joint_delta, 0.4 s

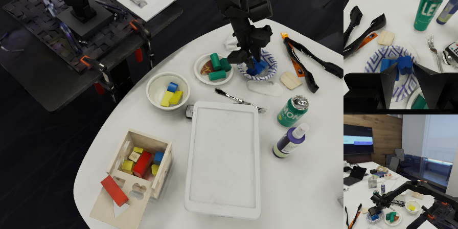R joints 37 160 117 -14 22 28, 526 317 72, 63 0 -78, 3 -100 3, 35. Camera 724 -342 845, -32 34 -88, 74 67 0

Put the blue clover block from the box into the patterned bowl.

R500503499505500499517
